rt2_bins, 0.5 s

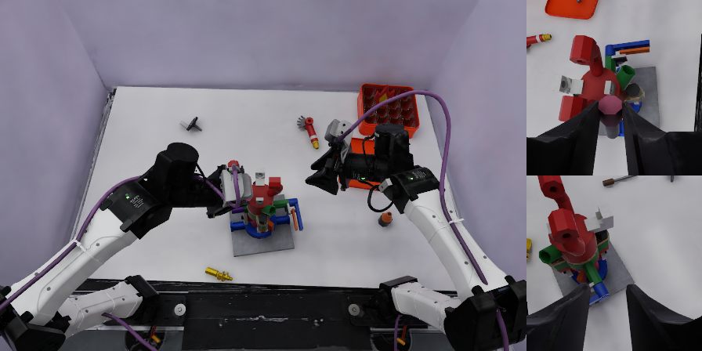R 261 -104 260, 31 88 -35, 94 -35 -3, 32. L 187 51 280, 24 -86 -46, -96 -14 -25, 20. Camera -166 15 965, 51 0 -86, 0 -100 0

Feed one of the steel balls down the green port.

0 147 94 119 110 171 72 161 159 174 145 109 153 193 255
